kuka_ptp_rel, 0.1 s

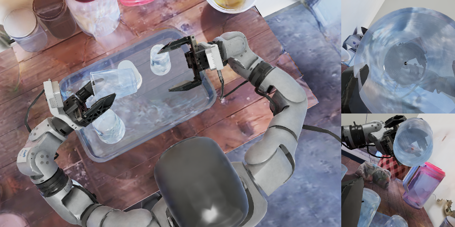R joints -45 -54 38 16 67 -42 68, 282 -66 245, 1 98 22, 86 -12 50, 79. L joints -49 43 13 5 -76 71 -50, 296 68 278, 14 -96 25, -82 3 58, 66. Camera 23 61 991, 22 -11 -97, -47 -88 -1

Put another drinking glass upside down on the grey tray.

R: PTP_REL {A1 2.21, A2 0.54, A3 -0.01, A4 -3.44, A5 1.75, A6 0.12, A7 -2.82}
R: GRIP(79.8)
L: PTP_REL {A1 0.00, A2 -2.85, A3 -0.99, A4 -0.14, A5 -0.79, A6 -1.61, A7 0.92}
L: GRIP(25.5)
